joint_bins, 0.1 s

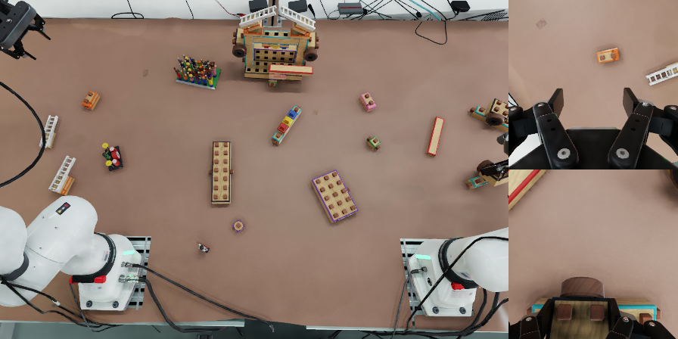R joints 18 -5 -56 -166 10 168 -68, 299 -739 60, 13 3 -99, 35 -94 2, 64. L joints 57 7 -37 -110 -4 122 142, 582 707 308, 14 -8 -99, -85 50 -16, 70. Camera -49 58 1044, 33 1 -95, 1 -100 -1

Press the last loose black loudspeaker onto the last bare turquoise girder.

135 128 121 130 137 125 119 67 128 128 128 128 128 128 128 202
